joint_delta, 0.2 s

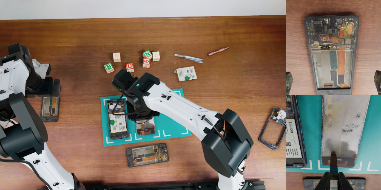R joints 46 115 92 -67 0 41, 263 28 97, -1 0 -100, 9 -100 0, 11. L joints 21 120 90 -60 0 21, 368 394 57, -1 0 -100, 1 -100 0, 91. Camera 37 46 907, 35 -3 -94, -3 -100 1

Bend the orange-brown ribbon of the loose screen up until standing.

R506492487503501506495 L500500500500500500501
